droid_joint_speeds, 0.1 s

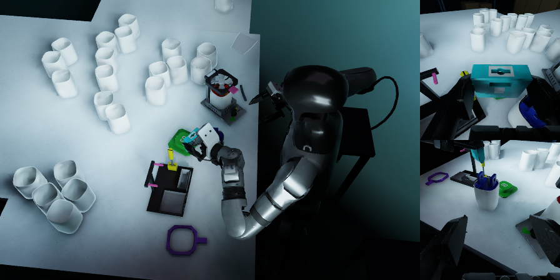R joints 49 -57 -15 -38 44 -6 26, 175 -167 137, 70 60 -38, 65 -76 -1, 79. L joints -40 48 -40 -35 -73 29 53, 331 31 168, 88 -36 -30, -37 -93 5, 63. Camera 58 608 1090, 20 -53 -83, -94 -35 0

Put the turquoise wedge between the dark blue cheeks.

[0.00, 0.00, 0.00, 0.00, 0.00, 0.00, 0.00, 0.00, -0.54, 0.19, -0.01, 0.35, -0.20, 0.31, -1.58, 0.36]
